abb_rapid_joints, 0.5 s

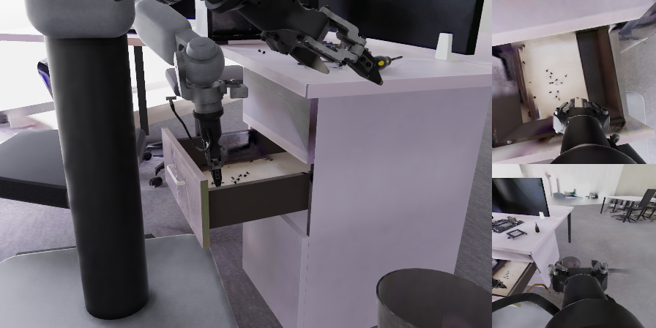R joints -125 68 71 137 30 -25 -25, 300 -329 59, 80 20 -57, 26 -97 2, 88. L joints 51 -49 36 -102 -97 28 -61, 235 146 -287, 10 -2 -100, -5 -100 1, 20. Camera 48 -789 150, 25 90 -37, 97 -26 1
T_ROB_R: MoveAbsJ [-124.6,68.0,70.7,136.6,29.5,-25.4,-25.3], vmax, fine, tool0;
T_ROB_R: g_MoveTo 87.8;
T_ROB_L: MoveAbsJ [51.3,-49.0,35.7,-101.8,-96.7,28.0,-61.1], vmax, fine, tool0;
T_ROB_L: g_MoveTo 20.1;

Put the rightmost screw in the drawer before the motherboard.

T_ROB_L: MoveAbsJ [50.7,-49.6,36.7,-99.9,-95.8,27.6,-59.8], vmax, fine, tool0;
T_ROB_L: g_MoveTo 20.9;
